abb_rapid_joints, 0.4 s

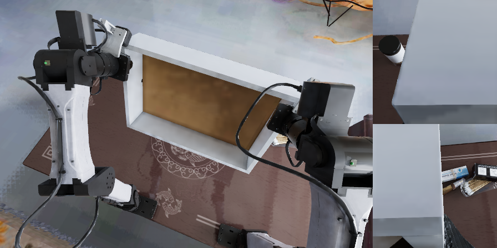R joints 15 87 120 -81 13 19, 336 -173 392, 68 -3 -73, -12 -99 -7, 16. L joints 17 93 124 -77 15 16, 374 304 397, 72 -4 -69, -7 -100 -1, 14. Camera 41 12 828, 40 13 -91, 30 -95 0
T_ROB_R: MoveAbsJ [15.3,87.0,119.5,-80.8,12.7,19.2], vmax, fine, tool0;
T_ROB_R: g_MoveTo 16.0;
T_ROB_L: MoveAbsJ [17.4,92.8,124.2,-76.8,15.4,15.7], vmax, fine, tool0;
T_ROB_L: g_MoveTo 14.2;

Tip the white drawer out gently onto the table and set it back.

T_ROB_R: MoveAbsJ [25.2,97.0,117.3,-87.6,12.7,25.3], vmax, fine, tool0;
T_ROB_R: g_MoveTo 0.0;
T_ROB_L: MoveAbsJ [26.2,104.4,126.6,-89.7,13.4,26.9], vmax, fine, tool0;
T_ROB_L: g_MoveTo 0.0;
